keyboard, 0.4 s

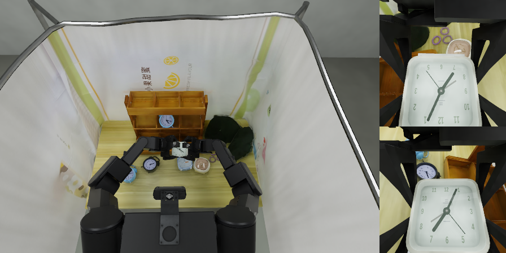R -9 1167 558, -79 59 18, 1 -27 96, 84. L -42 1165 558, 69 70 18, -1 26 -97, 83. Camera 1355, 2 85 52, 100 -3 0

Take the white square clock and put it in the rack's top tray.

R> d2 r1 z16 L> r1 x41
